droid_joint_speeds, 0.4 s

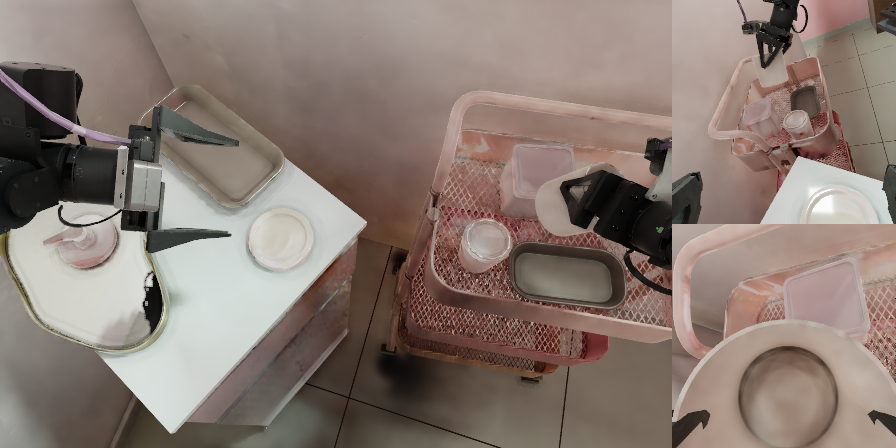R joints -20 90 35 6 -25 7, 358 -361 61, 69 20 -69, -14 -91 -40, 78. L joints -11 98 50 0 74 71, 311 87 169, 1 -98 -20, -91 8 -40, 89. Camera 83 -38 607, 40 1 -92, 2 -100 -1

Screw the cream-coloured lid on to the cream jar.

[0.27, -0.28, -0.24, 0.27, -0.16, 0.50, 0.26, 0.03, 0.20, -0.31, 1.81, 0.09, -1.28, 0.00]
